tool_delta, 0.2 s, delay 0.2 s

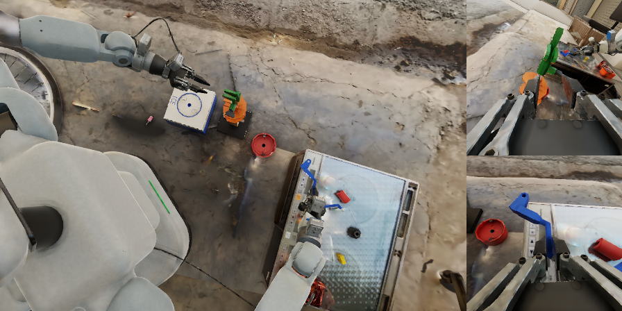R 306 992 -20, 29 64 71, 95 -12 -28, 10. L -99 863 330, 90 30 -33, -21 -37 -91, 35. Camera 1253, 0 99 11, 100 0 0

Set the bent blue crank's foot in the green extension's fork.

R562406451495523449490 L537497476471480470499
